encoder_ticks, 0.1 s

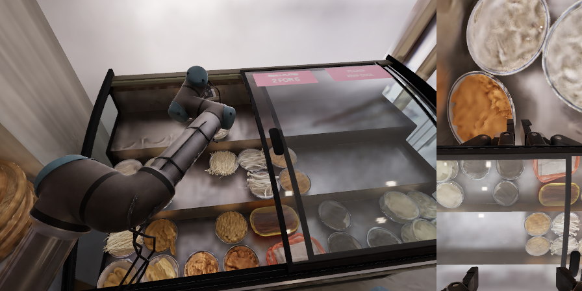R joints 44 -126 111 -95 -71 -42, 373 -471 616, 47 -1 -88, 1 100 -1, 87. L joints 58 -22 29 -116 -71 -133, 933 82 280, 43 11 -89, -86 -23 -45, 11. Camera 135 52 923, 67 -8 -74, -12 -99 0
2550,612,3309,961,1241,1572,87,2710,1793,2381,730,1239,532,11

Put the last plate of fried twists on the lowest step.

2550,612,3309,961,1241,1572,88,2711,1796,2378,730,1238,532,12
